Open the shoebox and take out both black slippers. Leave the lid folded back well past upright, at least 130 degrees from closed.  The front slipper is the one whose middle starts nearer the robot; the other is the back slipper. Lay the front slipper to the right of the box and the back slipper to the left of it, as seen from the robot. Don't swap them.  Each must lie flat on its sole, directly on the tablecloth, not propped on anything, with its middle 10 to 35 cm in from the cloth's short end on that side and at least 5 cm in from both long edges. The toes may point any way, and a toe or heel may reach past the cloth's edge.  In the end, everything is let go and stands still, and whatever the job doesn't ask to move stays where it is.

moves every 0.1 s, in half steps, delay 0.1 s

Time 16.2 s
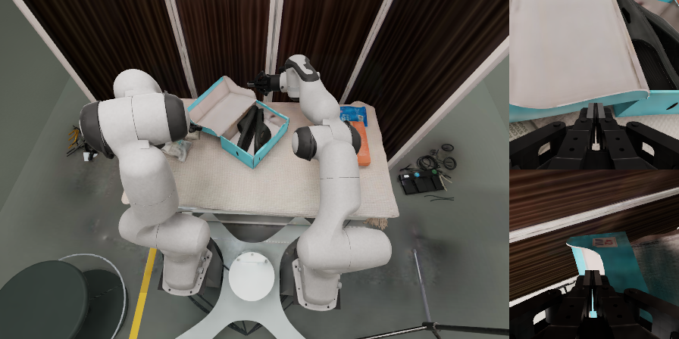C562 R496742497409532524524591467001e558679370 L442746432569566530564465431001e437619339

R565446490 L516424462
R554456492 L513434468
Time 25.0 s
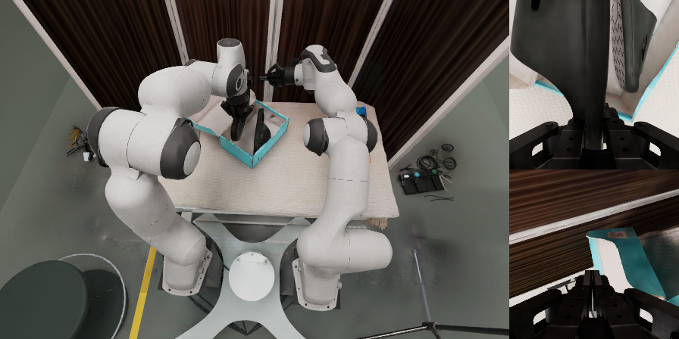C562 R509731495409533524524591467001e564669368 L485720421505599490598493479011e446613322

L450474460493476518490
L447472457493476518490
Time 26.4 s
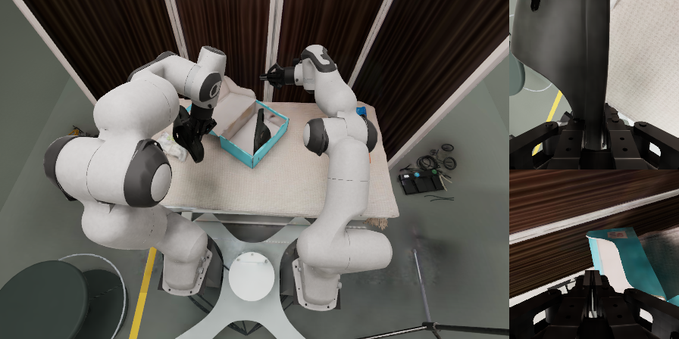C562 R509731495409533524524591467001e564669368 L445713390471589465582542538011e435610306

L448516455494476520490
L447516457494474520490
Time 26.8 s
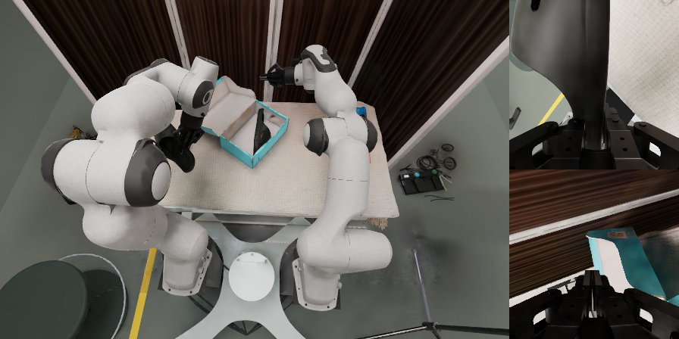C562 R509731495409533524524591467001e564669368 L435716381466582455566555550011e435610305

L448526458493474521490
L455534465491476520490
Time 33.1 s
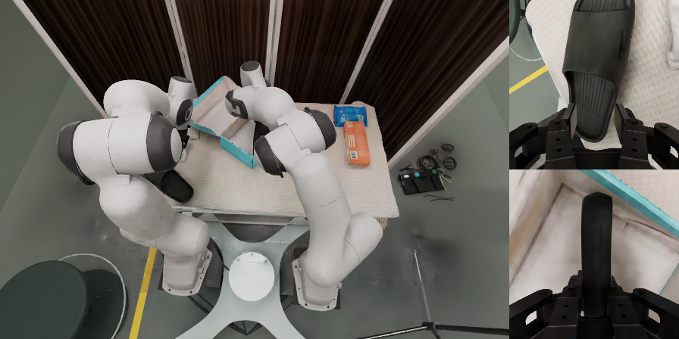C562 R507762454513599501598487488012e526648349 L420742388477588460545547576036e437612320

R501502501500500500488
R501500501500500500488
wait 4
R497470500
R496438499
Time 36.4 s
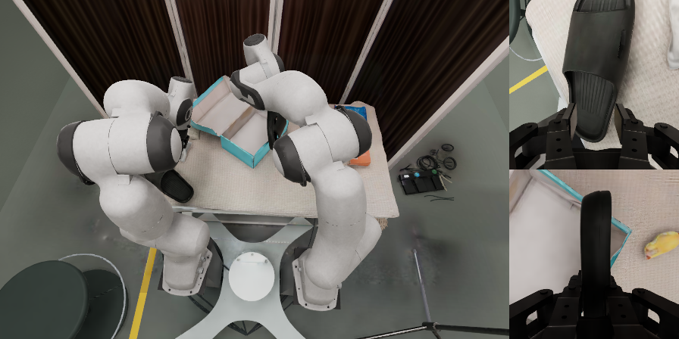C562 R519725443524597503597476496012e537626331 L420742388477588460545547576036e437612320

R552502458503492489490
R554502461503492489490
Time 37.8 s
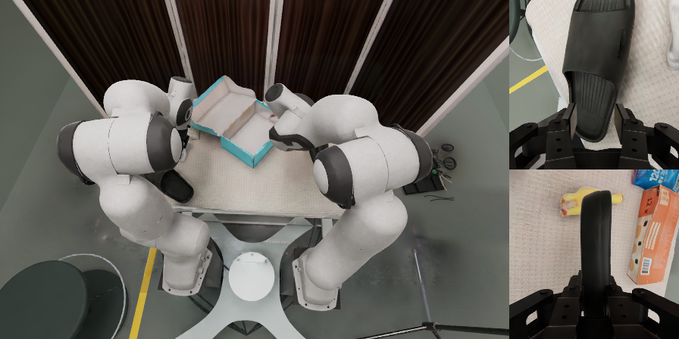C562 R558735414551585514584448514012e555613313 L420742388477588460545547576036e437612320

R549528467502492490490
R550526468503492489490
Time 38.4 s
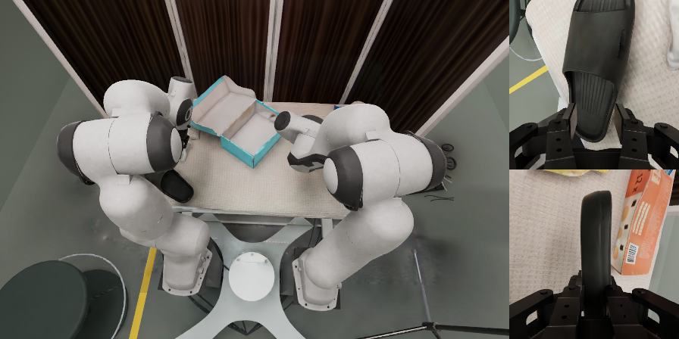C562 R573744403559578519576438520012e560613311 L420742388477588460545547576036e437612320

R550526468502490490490
R544536471503492489490
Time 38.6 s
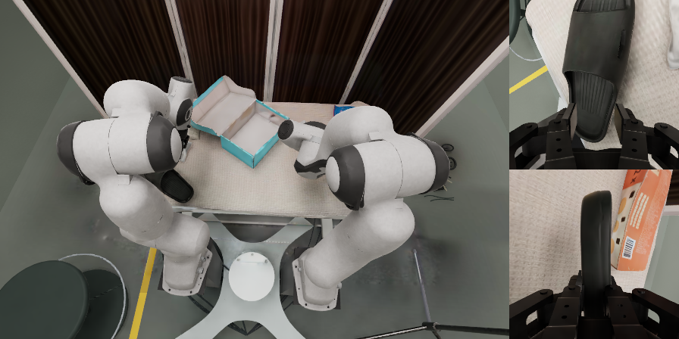C562 R578747399561576521573435523012e561612310 L420742388477588460545547576036e437612320

R539544477503494489490
R520558489502494490490
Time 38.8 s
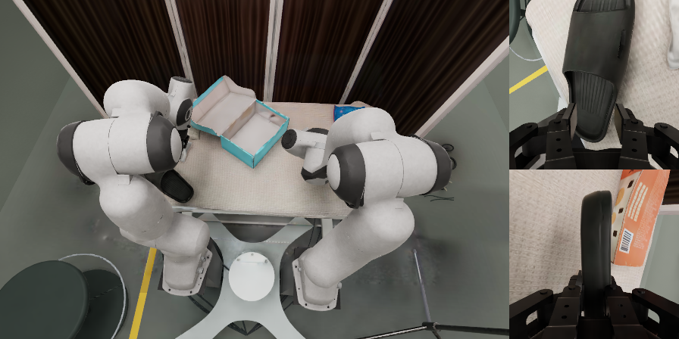C562 R583751396564573523569432524012e561613312 L420742388477588460545547576036e437612320

R508564500502494493490
R501558507
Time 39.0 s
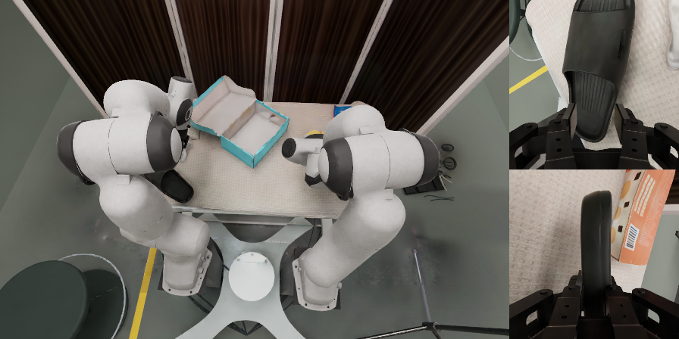C562 R585757394566571525567430525012e557615317 L420742388477588460545547576036e437612320

R501550507
R501528504
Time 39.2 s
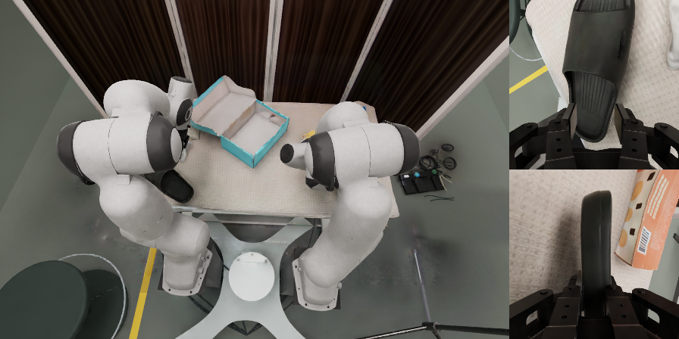C562 R585763394566570526565429526012e552618323 L420742388477588460545547576036e437612320

R500514506
R499502504500500500514
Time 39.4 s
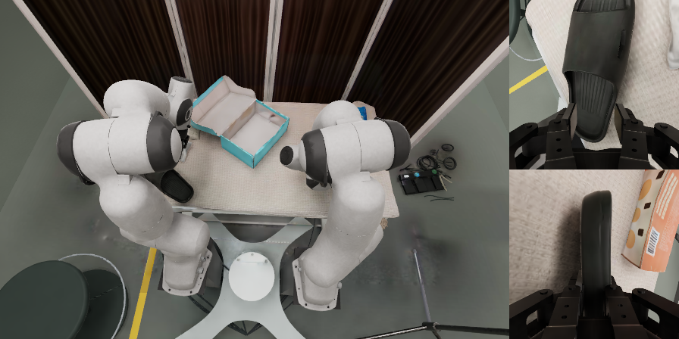C562 R585765394566570526566429526012e550619326 L420742388477588460545547576036e437612320

R497502503500500500510
R489506497500500500521
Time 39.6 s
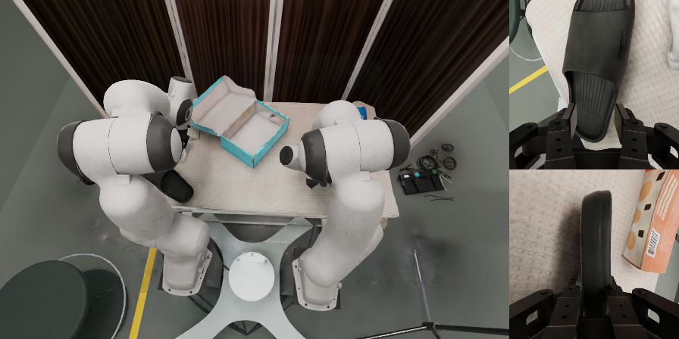C562 R584765395566570526566429526016e550619326 L420742388477588460545547576036e437612320

R480512494500500500513
R470518490499500499511
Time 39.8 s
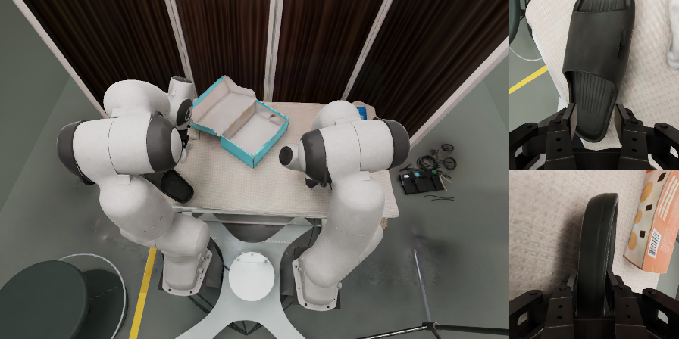C562 R583766394566571526566429526029e549619326 L420742388477588460545547576036e437612320

R466520488
R458510485
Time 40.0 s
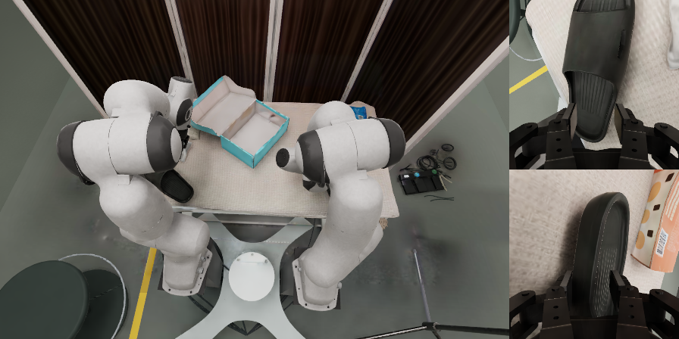C562 R580768393566571526566429526034e548620326 L420742388477588460545547576036e437612320

R455498485
R468464487
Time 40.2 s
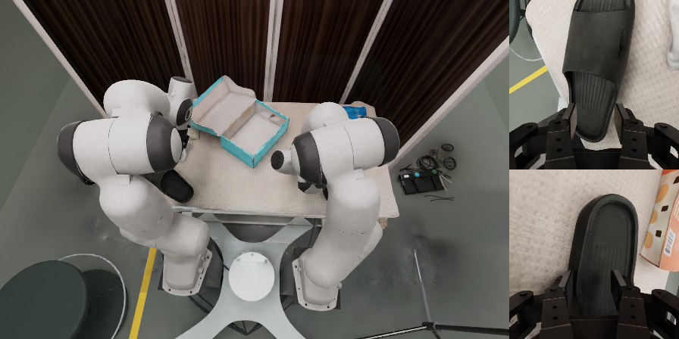C562 R576769391566570526565429526036e546620326 L420742388477588460545547576036e437612320

R480436491
R492414494
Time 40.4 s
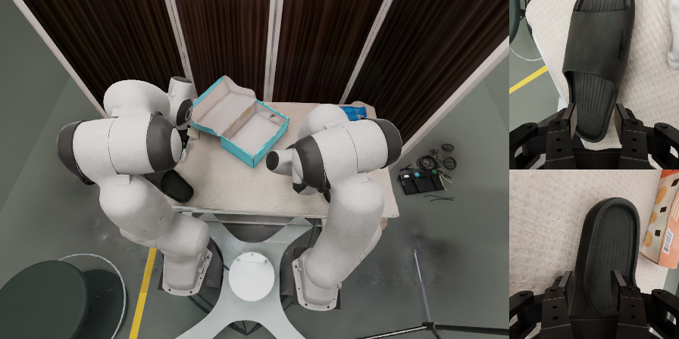C562 R572765390566570526565429526036e548618322 L420742388477588460545547576036e437612320

R492412494
R492426494
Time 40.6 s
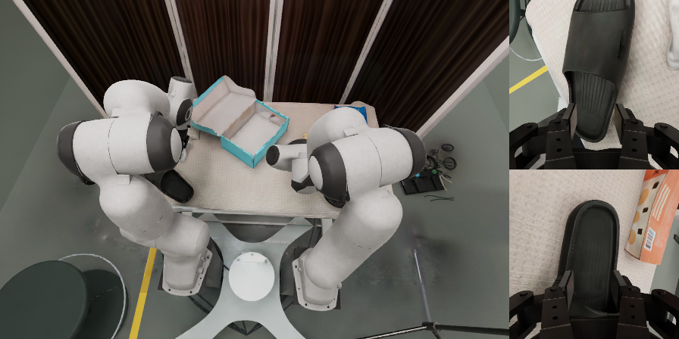C562 R571756390566570526565429526036e555614314 L420742388477588460545547576036e437612320

R492438494
R496470496
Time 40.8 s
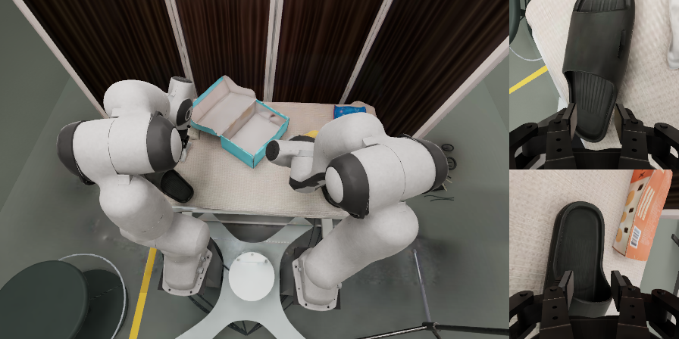C562 R571748390566570526565429526036e560612307 L420742388477588460545547576036e437612320

R500492497
R500504500
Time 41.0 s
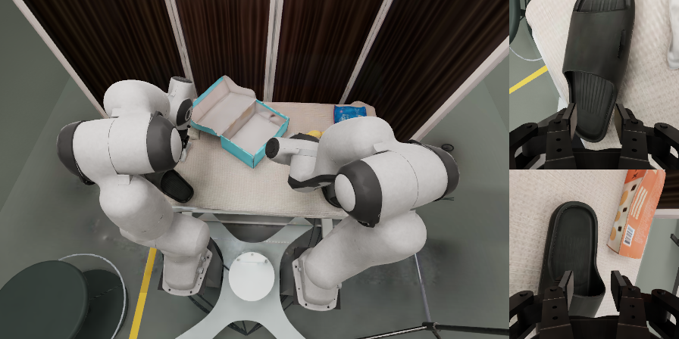C562 R570745389566570526565429526036e563611304 L420742388477588460545547576036e437612320

hold
hold
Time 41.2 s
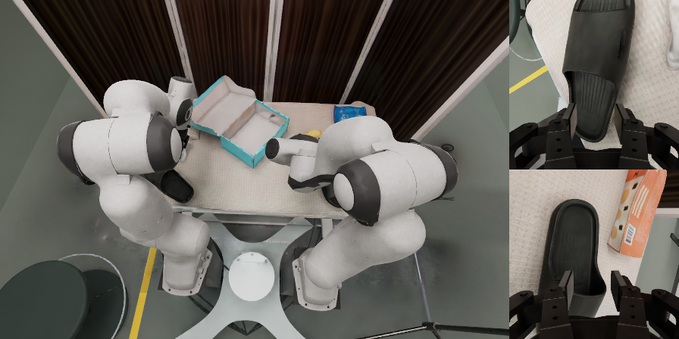C562 R570746389566570526565429526036e563611304 L420742388477588460545547576036e437612320

hold
hold
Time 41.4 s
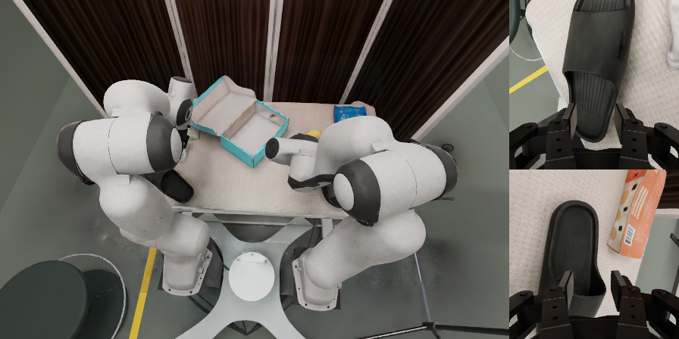C562 R570745389566570526565429526036e563611304 L420742388477588460545547576036e437612320

hold
hold
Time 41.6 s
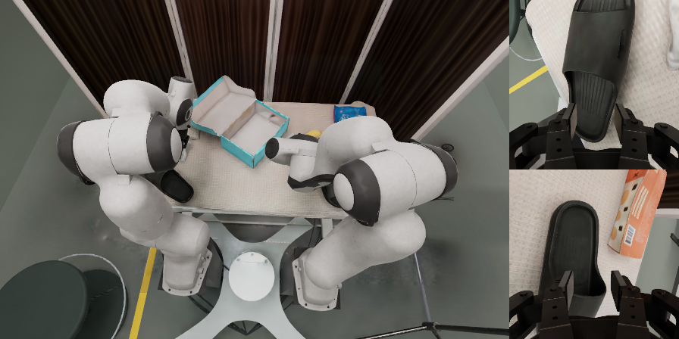C562 R570745389566570526565429526036e563611304 L420742388477588460545547576036e437612320

hold
hold
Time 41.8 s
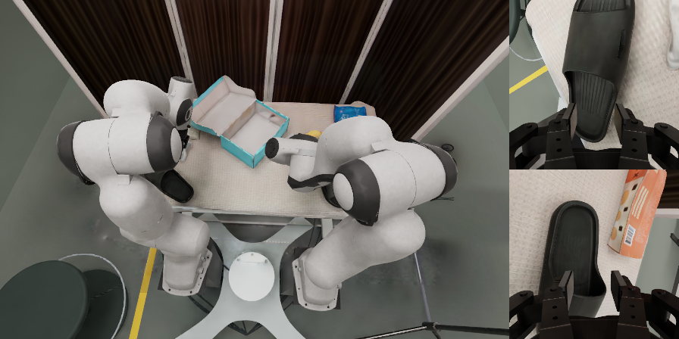C562 R570745389566570526565429526036e562611304 L420742388477588460545547576036e437612320

hold
hold
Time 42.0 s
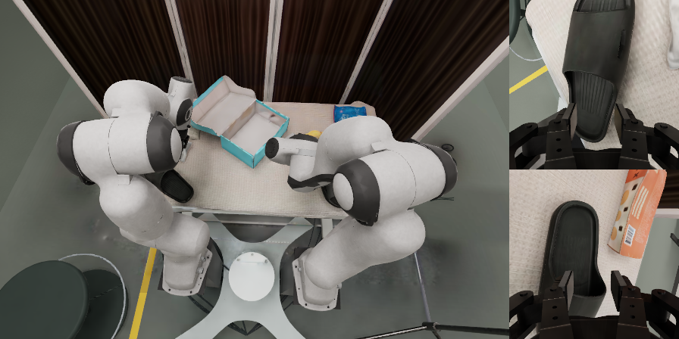C562 R570745389566570526565429526036e562611304 L420742388477588460545547576036e437612320

hold
hold
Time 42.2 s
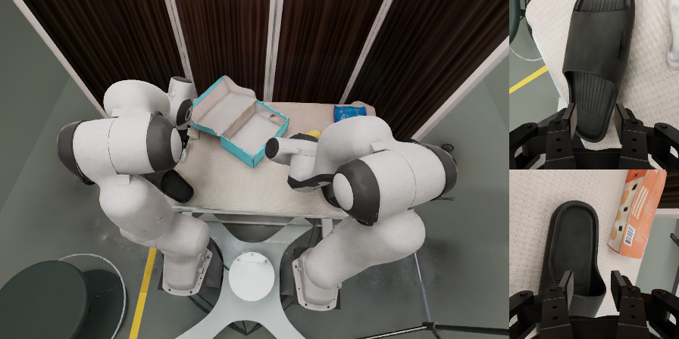C562 R570745389566570526565429526036e562611304 L420742388477588460545547576036e437612320

hold
hold
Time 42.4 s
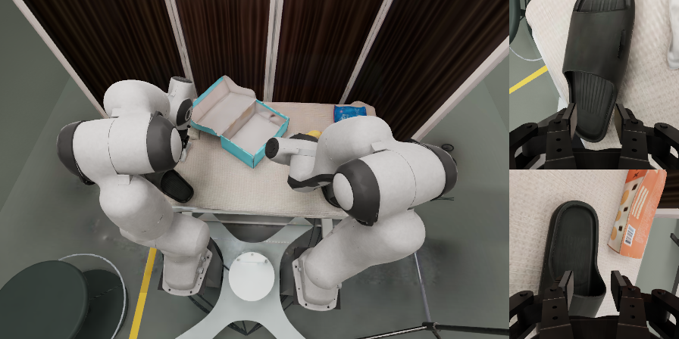C562 R570745389566570526565429526036e562611304 L420742388477588460545547576036e437612320

done
